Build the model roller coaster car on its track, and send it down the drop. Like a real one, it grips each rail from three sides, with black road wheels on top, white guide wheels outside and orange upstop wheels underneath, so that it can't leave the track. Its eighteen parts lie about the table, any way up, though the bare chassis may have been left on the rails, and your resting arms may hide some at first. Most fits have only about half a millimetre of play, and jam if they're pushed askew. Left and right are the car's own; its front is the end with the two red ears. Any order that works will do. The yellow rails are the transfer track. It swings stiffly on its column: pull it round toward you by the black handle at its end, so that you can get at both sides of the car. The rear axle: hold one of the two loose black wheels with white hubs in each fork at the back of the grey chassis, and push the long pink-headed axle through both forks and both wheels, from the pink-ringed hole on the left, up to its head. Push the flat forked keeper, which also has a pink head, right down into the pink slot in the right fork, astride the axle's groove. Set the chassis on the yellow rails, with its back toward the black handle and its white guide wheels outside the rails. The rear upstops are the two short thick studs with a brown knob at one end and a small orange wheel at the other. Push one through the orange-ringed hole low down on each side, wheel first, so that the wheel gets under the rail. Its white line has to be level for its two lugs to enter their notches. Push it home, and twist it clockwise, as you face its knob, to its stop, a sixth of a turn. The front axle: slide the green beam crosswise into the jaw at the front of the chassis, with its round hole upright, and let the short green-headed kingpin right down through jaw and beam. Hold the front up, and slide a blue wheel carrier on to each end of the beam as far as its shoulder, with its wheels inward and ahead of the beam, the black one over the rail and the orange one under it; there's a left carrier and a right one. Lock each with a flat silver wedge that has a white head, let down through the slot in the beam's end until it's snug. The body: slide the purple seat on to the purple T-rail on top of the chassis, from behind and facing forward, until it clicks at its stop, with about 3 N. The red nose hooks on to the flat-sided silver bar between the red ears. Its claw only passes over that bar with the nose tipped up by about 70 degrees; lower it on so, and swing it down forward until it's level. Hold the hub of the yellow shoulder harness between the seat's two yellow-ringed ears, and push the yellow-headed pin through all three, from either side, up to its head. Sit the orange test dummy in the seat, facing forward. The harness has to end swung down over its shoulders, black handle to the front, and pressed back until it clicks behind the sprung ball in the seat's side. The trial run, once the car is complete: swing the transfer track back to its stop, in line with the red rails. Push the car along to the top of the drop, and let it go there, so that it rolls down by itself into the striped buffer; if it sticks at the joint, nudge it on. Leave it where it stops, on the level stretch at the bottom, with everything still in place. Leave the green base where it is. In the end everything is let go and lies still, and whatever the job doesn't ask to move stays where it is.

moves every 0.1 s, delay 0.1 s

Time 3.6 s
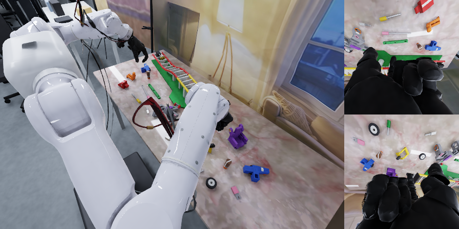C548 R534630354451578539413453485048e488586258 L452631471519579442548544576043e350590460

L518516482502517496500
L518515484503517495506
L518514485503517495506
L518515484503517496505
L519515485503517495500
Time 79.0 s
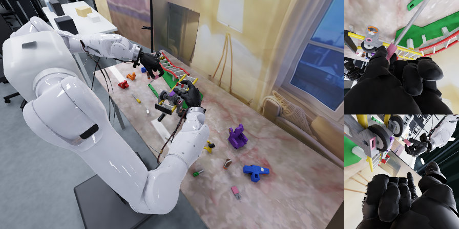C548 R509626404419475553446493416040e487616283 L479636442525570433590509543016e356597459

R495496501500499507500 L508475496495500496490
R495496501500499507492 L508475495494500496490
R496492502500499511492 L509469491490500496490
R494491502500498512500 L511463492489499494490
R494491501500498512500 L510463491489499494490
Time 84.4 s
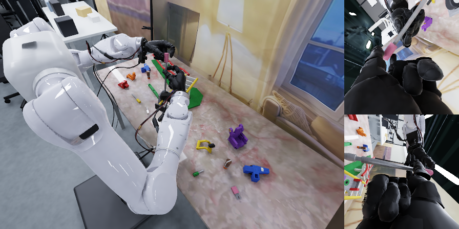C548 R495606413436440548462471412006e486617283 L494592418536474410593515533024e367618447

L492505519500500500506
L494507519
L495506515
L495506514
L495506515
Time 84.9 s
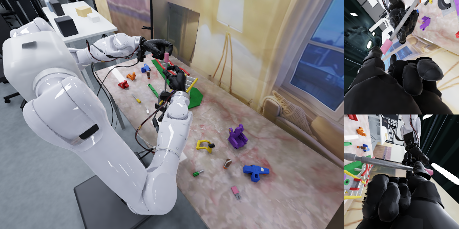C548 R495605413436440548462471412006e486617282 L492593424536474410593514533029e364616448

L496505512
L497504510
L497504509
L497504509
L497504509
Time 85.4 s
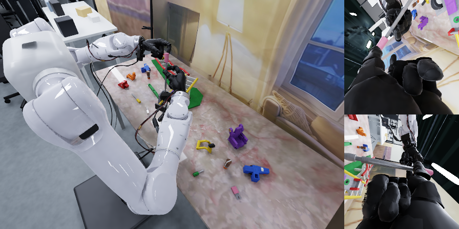C548 R495605413436440548462471412006e486617282 L490595429536474410593515533029e362615448

L497503508
L498502505
L499502503
L500502502
L500502502
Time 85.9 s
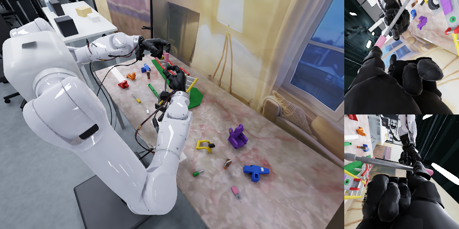C548 R495605413436440548462471412006e486617282 L489596431536474410593515533029e361614449

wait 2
L497499500507500497500
L494497498514500494500
L493495497517500492500
L493495496517501492500
L493495496517501493500
L493494497517501492500
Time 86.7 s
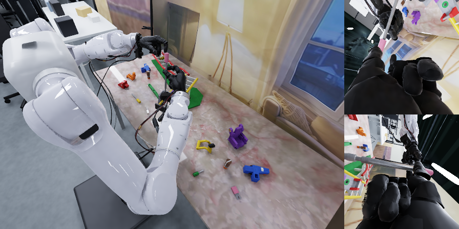C548 R495605413436440548462471412006e487616282 L486594430534497406594493534029e358612450

R499501502495496497497 L492494497517501492500
R498501503490493494497 L493495497516500493500
R499499503488492492497 L493495496516500492500
R498499502488491491497 L492495495517501492500
R498499503488491491497 L492495496517501493500
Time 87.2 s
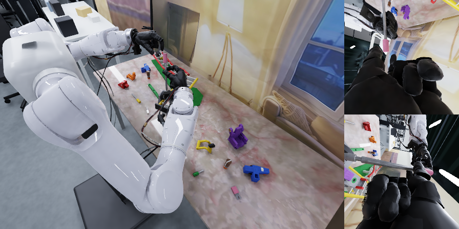C548 R494606413427452549468461414006e491613283 L483592429534519408592472528029e356609451

R498500503488492492497 L493494496516501492500
R500500502493496495497 L496496497509501495500
R500500502494496495497 L496497497509501496500
R498503502490493494497 L495497497513500494500
R500500502492495495497 L495496497510500495500
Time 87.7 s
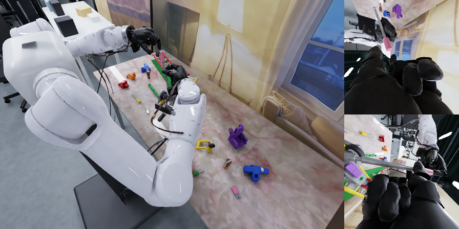C548 R492607414417469546473450418006e497607285 L480591428536537415588456518029e353606452

R501500503492495494497 L497498498504501498500
R498503503489492493497
R499499504488492492497
R499499505488492491497
R500499504493495495497
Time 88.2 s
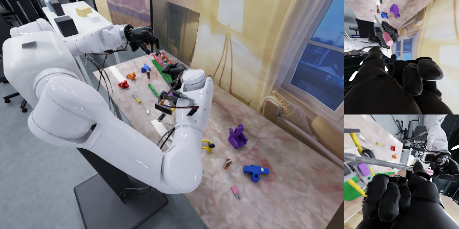C548 R492607415409487539477438425006e503602291 L479590427537541417587452515029e352606452

R501498503
hold
hold
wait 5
L505509496497500501500
L509516494495499502500
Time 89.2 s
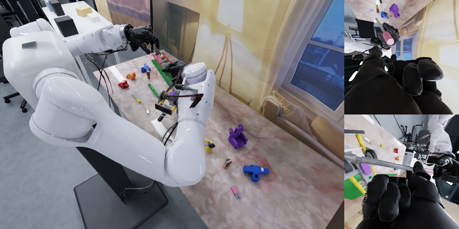C548 R492607416407491537477435427006e505600294 L479590427537541417587452515029e353606452

L510518493494500502500
L506510495496500501500
L505508496
L505508495498500501500
L505509495497500501500
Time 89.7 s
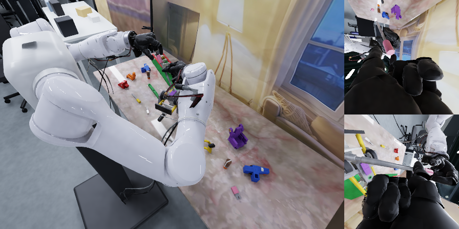C548 R492607416407491537477435427006e505600294 L483596425537537415587455518029e355610450

L504508497
L503505498
L503505497499500500496
L504506496
L504506496
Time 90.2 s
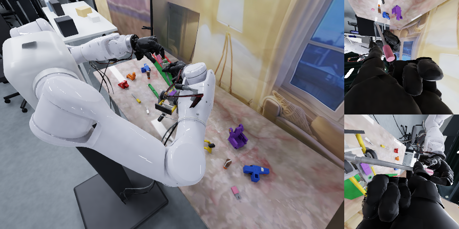C548 R492607416407491537477435427006e505600294 L485600424537536414588456519029e357612449

L503504498
L501501499499500500480
L500500499499500500480
L500500499499500500495
L500500499499500500495
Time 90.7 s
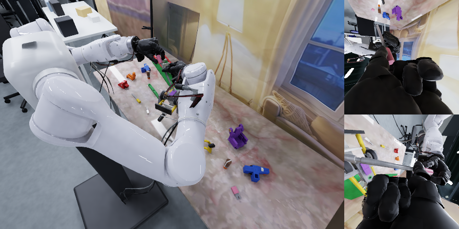C548 R492607416407491537477435427006e505600294 L486601423537535414588456519015e358613448

L500500499499500500495
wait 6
R500500500500500500514
R500500500500500500514
R500500500500500500507
hold
hold
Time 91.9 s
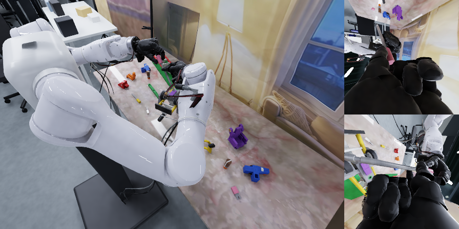C548 R492607416407491537477435427014e505600294 L486601423537534414588456520015e358614448

hold
R508492496500500500506
R516484493500500500506
R527475491501501499506
R531471489
R521481493
R509493498
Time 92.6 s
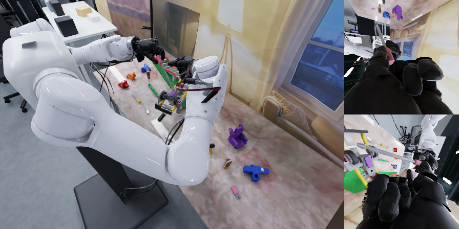C548 R502597412407491537477436427021e507596293 L486601423537534414588456520015e358614448

hold
hold
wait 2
R509498488495501502540
R517496475490501504540
R521495474490502503525
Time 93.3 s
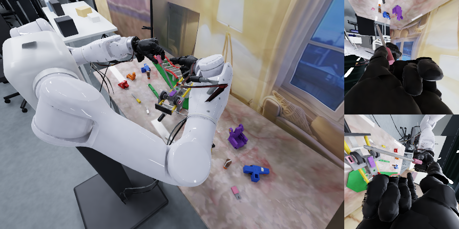C548 R504597406408491537479430432059e507594292 L486601423537534414588456520015e358614448

R519508481489502503534
R517522485488502504528
R514525488489502504510
R512527491490502504500
R511531494490502504500
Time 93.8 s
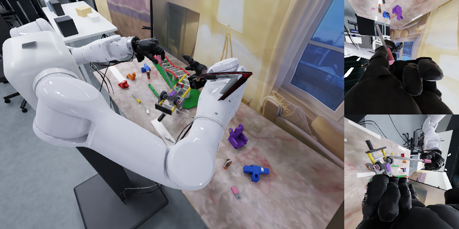C548 R512604399409492541482418445093e508591289 L486601423537534414588456520015e358613448

R510534495489502504500
R510534494489502504500
R510535494488502504500
R509533495488502504500
R508532496489501505500
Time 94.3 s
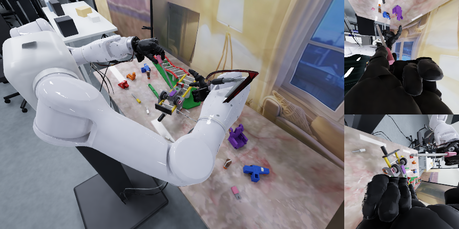C548 R517621395411494545487408463093e508592293 L486601423537534414588456520015e358613448

R509534495488501505500
R508531496489502504500
R508530496489502504500
R508533495488502504500
R507530496489502504500
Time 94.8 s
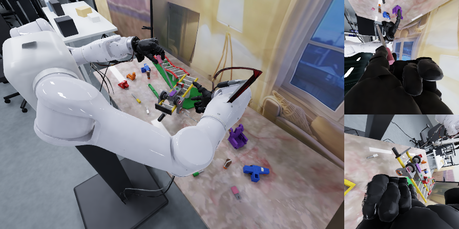C548 R521636393412497548494402482093e509593300 L486601423537534414588456520015e358613448

R502531498491501503500
R499533500492501503500
R496533499492501503500
R497522499495500502500
R494517500
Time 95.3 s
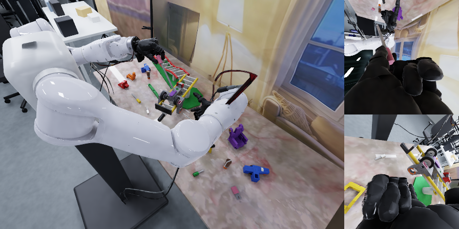C548 R522651392414499550499400497093e509596307 L486601423537534414588456520015e358613448

R492517501499500500500
R491517501
R492513502
R493511502499500500500
R495509501
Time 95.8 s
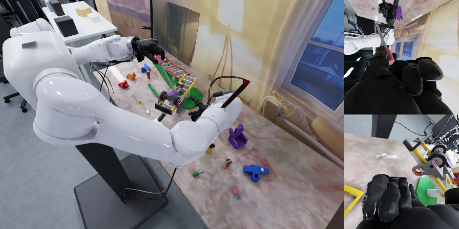C548 R519658392414500551499400498093e507599308 L486601423537534414588456520015e358613448

R495508500
R495509500
R495509501499499501500
R495507501
R497505500
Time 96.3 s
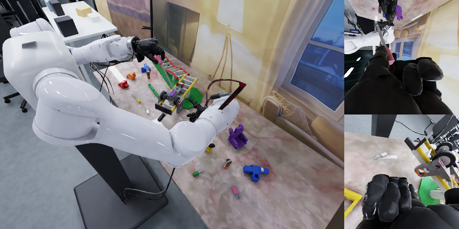C548 R517662393414499551500400499093e507601309 L486601423537534414588456520015e358613448

R499503500
R499502500
hold
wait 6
R492500505
R486500509
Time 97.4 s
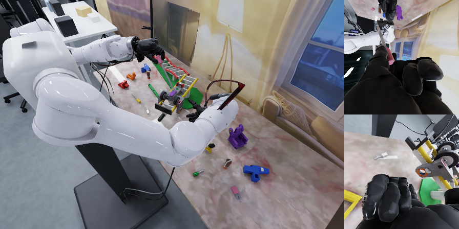C548 R516663393414500550500400500093e506601309 L486601423537534414588456520015e358613448

R485498509
R489498507
R492498505
R495498503
R496498503500501500493
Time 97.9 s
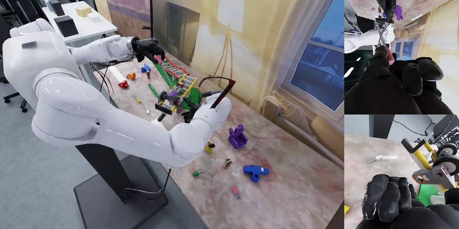C548 R510663397413500550500400500093e506603309 L486601423537534414588456520015e358613448

R496499504500501500493
R495499504
R494498504
R495498504
R498498502500500500477
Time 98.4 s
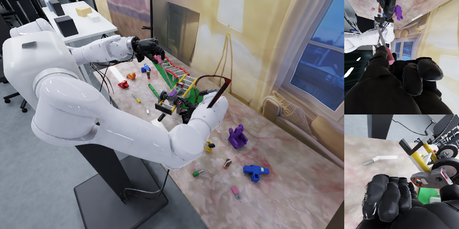C548 R507663398413500550500400500087e505603308 L486601423537534414588456520015e358613448

R500498501500501500477
R501499501501500500493
R501498501501500501494
R500498501500500501494
R501498501500501500504
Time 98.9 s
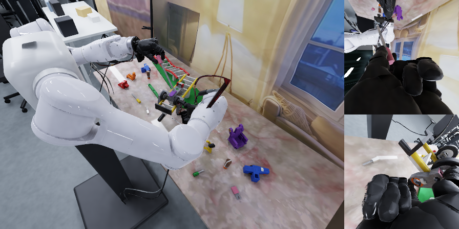C548 R507663398414500550500400500072e505603308 L486601423537534414588456520015e358613448

R501498501
R500499500
hold
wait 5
R500497500 L489511500496496500490
R500495499500499500500 L479521501491492500490
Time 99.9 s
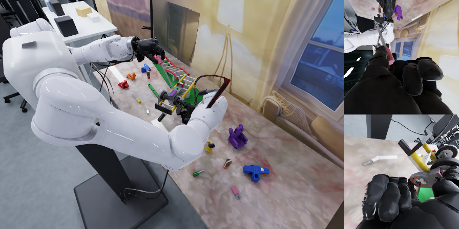C548 R507663398414500551500400500072e505603308 L485601423538533414587456521015e356613447

R500496500 L481522500491494501490
R500495500 L480522500491494501490
R499495499 L476523502489491500490
R499496499 L480522500491493501490
R499497497 L480522500491494501490
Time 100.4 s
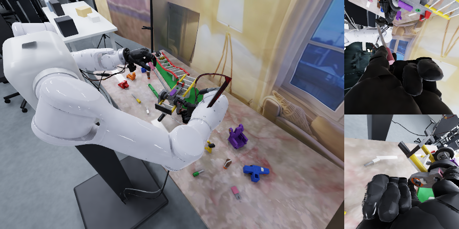C548 R507661398414500550500400500072e505603307 L474612423550518415582461541015e341611439

R498498496 L476523501490492500490
R498500496 L480522500491493502490
R497501496 L480522500491493501490
R497501495 L476522502489491499490
R497501496 L481522501491493501490
